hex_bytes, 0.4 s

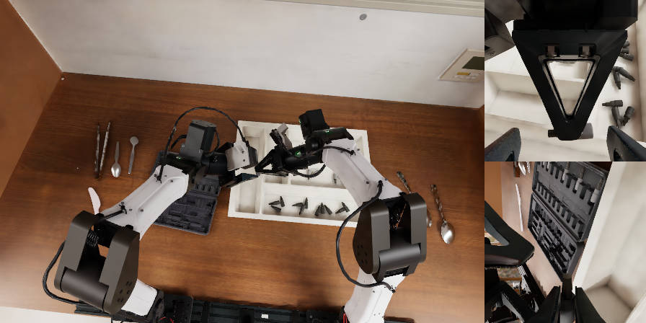R 61 708 310, -82 56 -5, 55 82 15, 11. L 37 688 309, 83 53 18, 14 11 -98, 58. Camera 845, 2 90 43, 100 -2 0

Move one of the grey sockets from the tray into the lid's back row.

800800800800800800F337FB7FD87D81A8037DD611
